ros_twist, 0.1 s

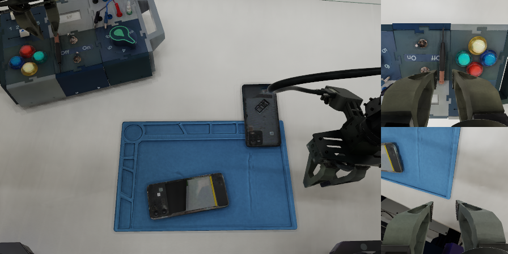R 190 -239 99, -22 34 -91, 7 -93 -37, 32. L 495 272 148, -5 -1 -100, -27 96 1, 21. Camera -6 -10 715, 45 -1 -89, -1 -100 0

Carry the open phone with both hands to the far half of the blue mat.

right_twist: {linear: {x: 0.000, y: 0.000, z: 0.000}, angular: {x: 0.00, y: 0.00, z: 0.00}}
right_gripper: {position: 0.031}
left_twist: {linear: {x: -0.020, y: -0.016, z: -0.003}, angular: {x: -0.02, y: -0.02, z: -0.02}}
left_gripper: {position: 0.022}
